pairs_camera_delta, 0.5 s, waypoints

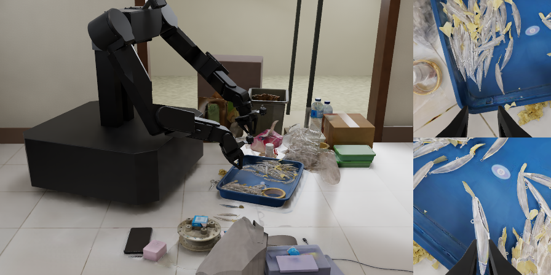R 140 123 1981, 41 78 47, 31 37 -88, 11. L 203 -21 2096, 31 93 19, -56 34 -76, 28. Camera 876, 0 -94 -34

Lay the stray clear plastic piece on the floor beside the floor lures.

R: position x=-10 y=+56 z=-187 rotation rx=-1.0 ry=+27.8 rz=+10.0 grip=-11 | L: position x=+0 y=+0 z=+0 rotation rx=+0.1 ry=+0.0 rz=+0.0 grip=+1
